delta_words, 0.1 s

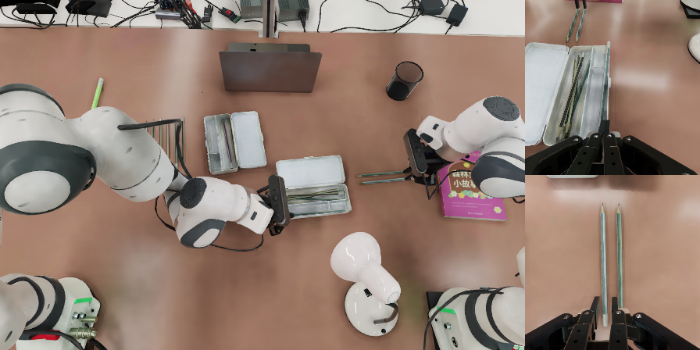R 453 931 404, -17 99 0, -11 -2 99, 19. L 85 926 272, 66 75 7, 10 1 -99, 0. Camera 965, 1 92 39, 100 -1 0

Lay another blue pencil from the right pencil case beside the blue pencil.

R left 22 up 47 near 16 tipnear 1 tipright 1 close 1 L left 3 down 7 near 3 tipnear 1 tipleft 1 open 1
